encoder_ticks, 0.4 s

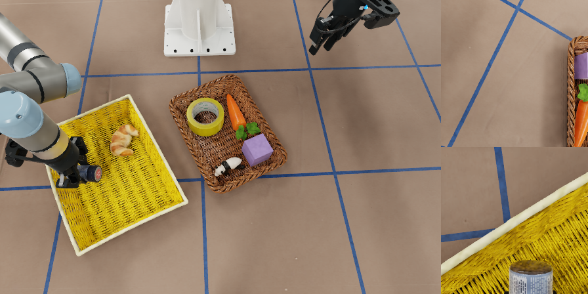R joints 50 -61 84 -80 122 147, 581 -335 57, 0 1 -100, -99 13 0, 44. L joints -39 -88 -135 -101 -116 -94, 335 322 238, 10 -21 -97, 42 -87 24, 56. Camera 872 2 803, -42 5 -90, 7 100 3
2618,1350,3006,1134,3435,3723,44,1599,1048,508,897,728,978,56

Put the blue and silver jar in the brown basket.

2631,1402,3127,952,3441,3610,4,1599,1048,508,897,728,978,55
